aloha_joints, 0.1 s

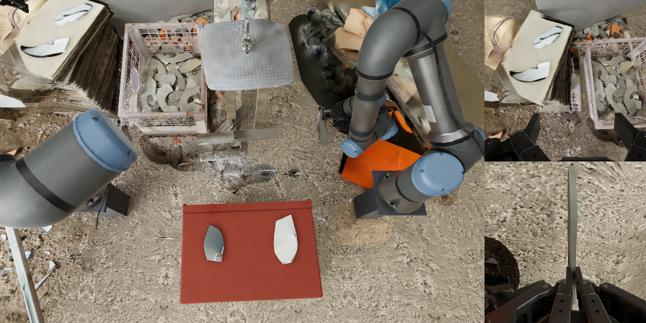R joints -51 -145 -144 41 94 -141, 395 -376 -463, 25 30 -92, -4 95 30, 5. L joints -44 -54 -111 -85 71 41, 371 615 111, 47 1 -89, 0 -100 -1, 88. Camera -257 13 656, 36 -1 -93, 1 -100 1
[-0.777, -0.935, -1.942, -1.476, 1.240, 0.722, 1.00, -0.888, -2.525, -2.519, 0.724, 1.638, -2.463, 0.06]

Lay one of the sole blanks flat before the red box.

[-0.777, -0.935, -1.942, -1.476, 1.240, 0.722, 1.00, -0.889, -2.565, -2.501, 0.769, 1.672, -2.443, 0.00]
